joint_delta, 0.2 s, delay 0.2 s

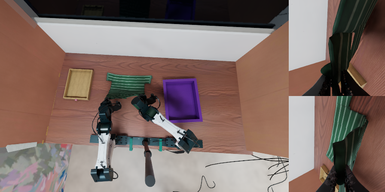R joints 54 96 78 -31 28 117, 327 57 208, 72 19 -67, -64 -20 -74, 11. L joints 4 45 31 -17 -6 86, 289 298 204, 84 19 -50, -49 -11 -86, 12. Camera 73 19 1164, 26 1 -97, 4 -100 0

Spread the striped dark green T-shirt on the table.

R549435342561489503489 L472380387445476471488
